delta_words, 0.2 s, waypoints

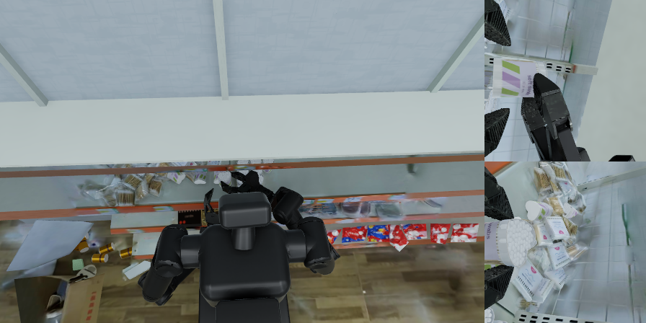R -74 1146 573, -73 35 58, 65 12 75, 53. L -91 1181 534, 21 -42 88, 96 -7 -27, 78. Camera 1289, 0 87 50, 100 0 0

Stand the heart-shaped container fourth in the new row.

R right 40 away 10 cw 1 close 12 L left 2 up 4 near 12 tipnear 7 cw 9 tipright 2 open 1
